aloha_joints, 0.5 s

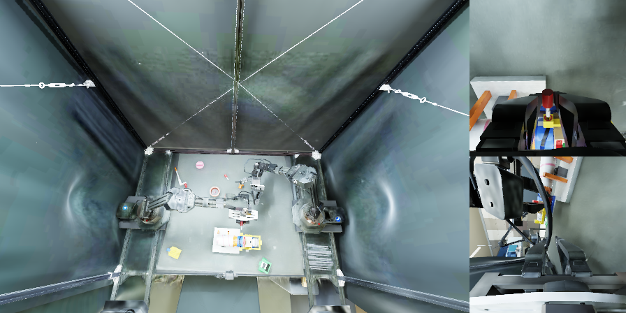R joints -41 29 17 55 98 -66, 62 -139 115, -95 12 -29, 31 15 -94, 12. L joints 0 39 -30 -12 80 -86, -57 -57 102, -21 0 -98, -5 -100 1, 13. Camera -196 16 1252, 43 -2 -90, 1 -100 3
[0.007, 0.677, -0.519, -0.209, 1.393, -1.510, 0.20, -0.713, 0.504, 0.299, 0.954, 1.707, -1.144, 0.19]

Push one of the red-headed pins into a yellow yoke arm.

[0.014, 0.680, -0.498, -0.212, 1.364, -1.495, 0.00, -0.713, 0.504, 0.299, 0.954, 1.707, -1.144, 0.17]
